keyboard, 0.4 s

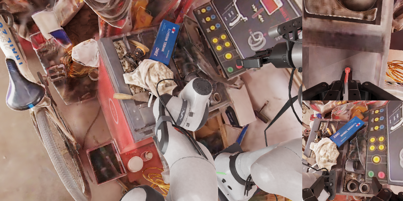R 461 535 389, -22 88 42, 88 -1 47, 88. L 345 927 309, 10 99 5, 47 0 -88, 7. Camera 924, 22 91 35, 97 -23 0

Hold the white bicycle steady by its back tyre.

L> a2 r12 s1 x7
